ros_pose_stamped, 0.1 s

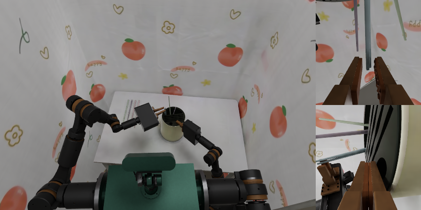R 421 -152 206, 74 65 -16, -12 -11 -99, 0. L 462 -61 285, 42 -91 0, 89 41 18, 11. Camera -144 -33 1207, 57 0 -82, -2 -100 -2
right_pose: {position: {x: 0.4207, y: -0.1524, z: 0.2057}, orientation: {x: -0.696, y: 0.312, z: -0.266, w: 0.589}}
right_gripper: {position: 0.0000}
left_pose: {position: {x: 0.4621, y: -0.0608, z: 0.2848}, orientation: {x: 0.435, y: 0.559, z: -0.326, w: 0.626}}
left_gripper: {position: 0.0114}

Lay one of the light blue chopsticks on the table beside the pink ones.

right_pose: {position: {x: 0.4205, y: -0.1523, z: 0.2034}, orientation: {x: -0.703, y: 0.316, z: -0.265, w: 0.580}}
left_pose: {position: {x: 0.4632, y: -0.0627, z: 0.2849}, orientation: {x: 0.435, y: 0.558, z: -0.326, w: 0.626}}
left_gripper: {position: 0.0109}
